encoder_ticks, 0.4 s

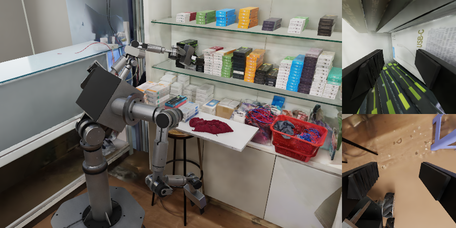R joints 119 -89 -60 -79 12 52 -10, 491 -394 -365, 26 3 -97, 2 -100 -2, 72. L joints -82 63 63 -60 -81 48 12, 1042 305 317, 84 21 -50, -49 -12 -86, 54. Base. Camera -417 -1339 928, 53 72 -44, 80 -60 0
3400,1031,1369,1150,2183,2644,1935,72,1117,2767,2764,1362,1125,2589,2185,54,0,0,2048

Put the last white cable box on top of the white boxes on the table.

3400,1031,1369,1150,2183,2644,1935,72,1080,2759,2772,1277,1165,2609,2120,54,0,0,2048
